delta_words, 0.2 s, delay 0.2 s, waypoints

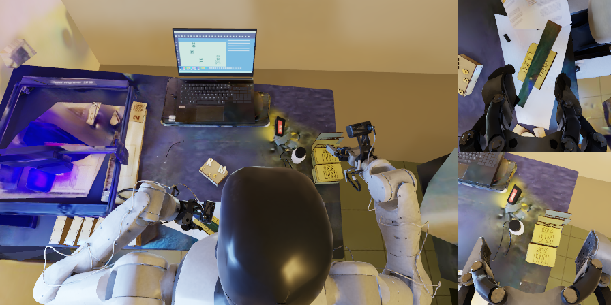R 399 906 412, -21 57 80, 97 1 25, 120. L -86 1046 175, 57 82 -6, -20 7 -98, 51. Camera 1195, 1 93 38, 100 -1 0

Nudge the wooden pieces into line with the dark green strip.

L right 75 down 65 near 35 tipnear 2 cw 22 tipleft 5
